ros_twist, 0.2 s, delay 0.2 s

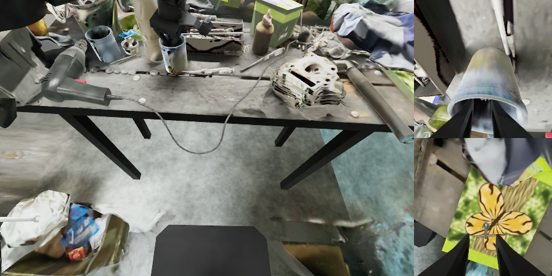R 574 -601 113, 26 14 -96, 51 -86 1, 32. L 707 133 74, 17 16 -97, -95 30 -12, 22. Base. Camera 214 22 394, 50 1 -87, 2 -100 0

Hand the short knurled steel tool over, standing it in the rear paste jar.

right_twist: {linear: {x: 0.023, y: 0.229, z: 0.055}, angular: {x: 0.08, y: -0.01, z: 0.46}}
right_gripper: {position: 0.033}
left_twist: {linear: {x: -0.008, y: -0.031, z: 0.159}, angular: {x: -0.06, y: 0.01, z: -0.05}}
left_gripper: {position: 0.029}
cmd_vel: {linear: {x: 0.000, y: 0.000}, angular: {z: 0.00}}
